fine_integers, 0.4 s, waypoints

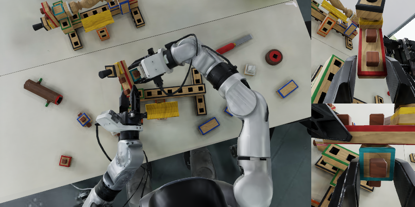R 348 50 151, -5 89 -45, 94 20 29, 31. L 307 68 168, 98 -19 -6, -10 -72 68, 31. Camera 146 32 834, 16 -4 -99, -22 -98 0
34799,4965,15109,-12520,-18592,-10999,3123,30723,6821,16760,18442,5313,16124,3126

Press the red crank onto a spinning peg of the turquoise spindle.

34874,4531,14525,-12662,-18470,-10883,0,30768,6938,16718,18601,5312,15955,0
